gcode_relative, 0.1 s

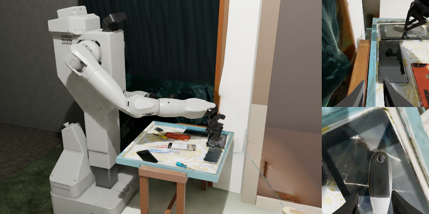R 724 126 42, 14 32 -94, 92 -39 0, 43. L 447 248 110, 93 2 -38, 3 -100 1, 24. Camera 1020 -1649 877, -33 88 -34, 94 35 0

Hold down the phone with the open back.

T1 G91 G1 X-6.9 Y-3.5 Z-1.3 A-0.6 B-0.3 C3.6 S83.2
T2 G91 G1 X0.0 Y0.0 Z0.0 A0.1 B0.0 C-0.1 S2.7
